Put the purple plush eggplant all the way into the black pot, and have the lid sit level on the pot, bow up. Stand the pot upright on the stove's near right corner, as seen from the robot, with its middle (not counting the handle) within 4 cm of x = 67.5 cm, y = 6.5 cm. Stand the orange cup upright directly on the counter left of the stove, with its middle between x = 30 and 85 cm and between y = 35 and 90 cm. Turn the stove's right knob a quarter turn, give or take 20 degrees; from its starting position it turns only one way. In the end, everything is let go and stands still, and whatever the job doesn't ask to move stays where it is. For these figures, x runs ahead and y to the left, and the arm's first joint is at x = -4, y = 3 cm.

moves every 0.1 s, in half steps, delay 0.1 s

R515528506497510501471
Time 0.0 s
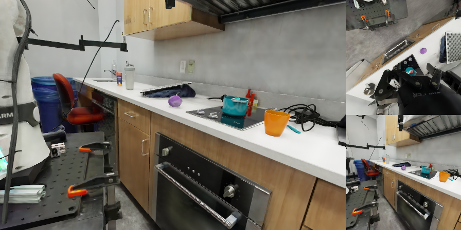C516 R496456408509597525487477596088e385397334

R529556514496518502471
R552598525492532502474
R569630532488542505485
R580650534485548506500
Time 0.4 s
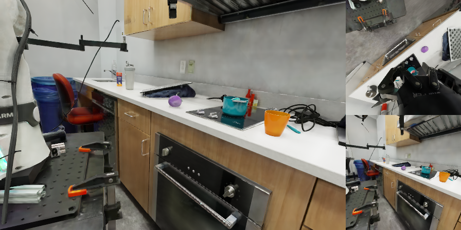C516 R500465411510597522499478598059e390396337

R586656535486552508500
R588654536486552508500
R589652537488552509500
R595646543490552510500
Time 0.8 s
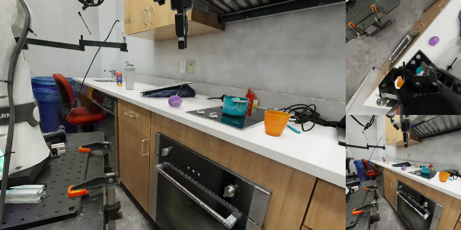C516 R511489416510599512524485596059e406394346

R601640548491552508500
R609634555492554509500
R613634560493554512500
R620630564495552513500
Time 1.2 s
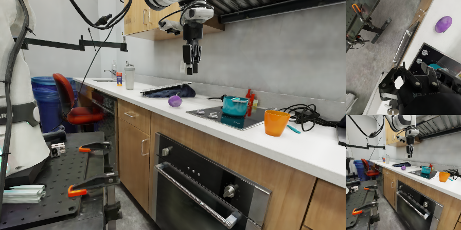C516 R523510421508600505548492587059e429398354

R626626567495552513500
R620612564496548511500
R612600559496544511500
R590576549495534509500
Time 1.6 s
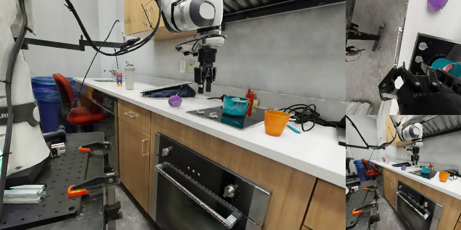C516 R539527429503600503568496573059e450408362

R572556539493528508500
R548530525493518505500
R530510512494512503500
R516498504495506502500
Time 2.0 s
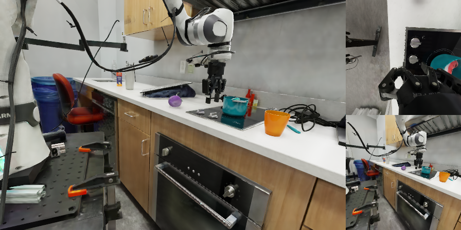C516 R547535434500600503575498566059e460417366

R508494498495504502500
R503494495495504502500
R501496494495504502500
R500498496495502502500
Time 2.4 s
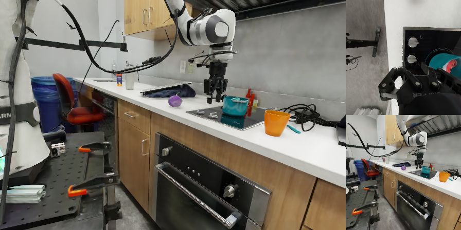C516 R548535434500600502576499565059e461418367

R502500497
hold
hold
hold
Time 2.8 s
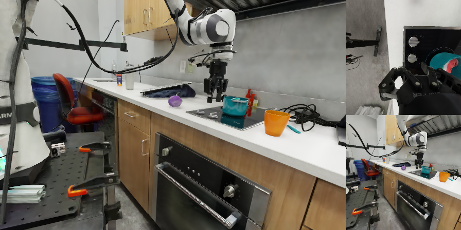C516 R548534434500600500576500565059e461418368

hold
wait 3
R504524505
R511552509
R511572509
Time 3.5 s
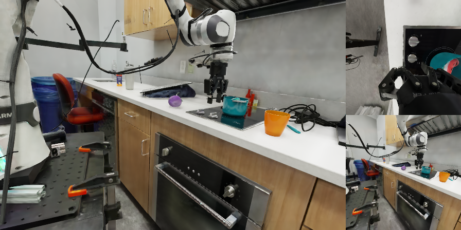C516 R548536434499600499576501565059e463420368

R513582510
R514572512
R512556511
R512530511503502495500
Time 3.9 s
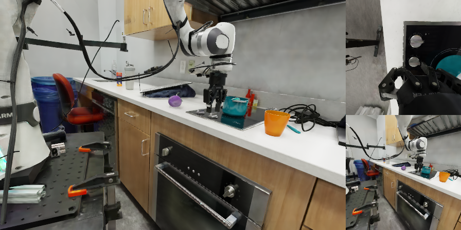C516 R548547434497600499576503565059e466424370

R511512509503502495500
R509502508503502495500
R509498508503500495500
R508500507503500495500
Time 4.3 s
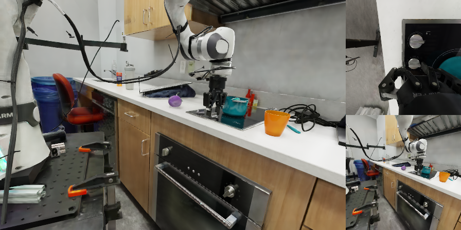C516 R548549434498600498576503565059e467426371

R506500506
R505502503
hold
hold
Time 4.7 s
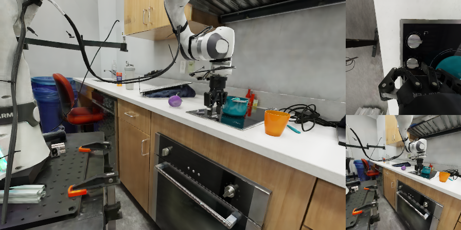C516 R550549435500600500576500565059e467426371

R497504498
R495502497
R495500497
R497498498
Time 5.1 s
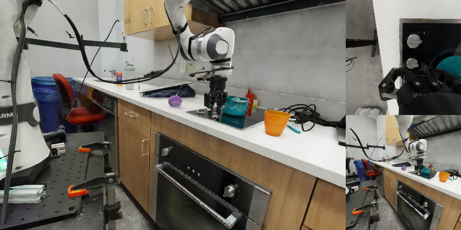C516 R550549435500600500576500565059e467426371

R497498498
R498496499
R498496499
R498496499
R498496499
R498496499
R498496499
R498496499
R498496499
R498496499
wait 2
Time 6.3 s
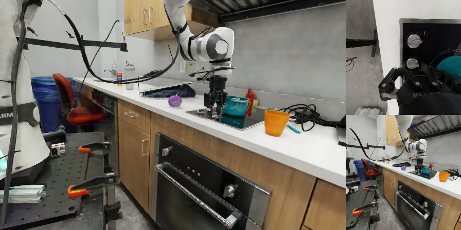C516 R550549435500600500576500565059e467426371

hold
hold
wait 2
R500500500500500500460
R500500500500500500460
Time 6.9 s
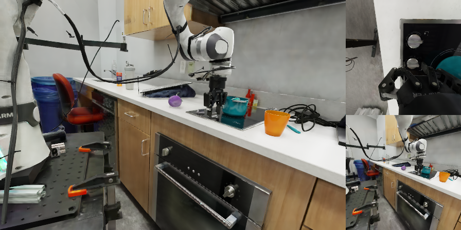C516 R549549435500600500576500565057e467426371

R500500500500500500460
R500500500500500500460
R502500501500500500460
R502500501500500500460
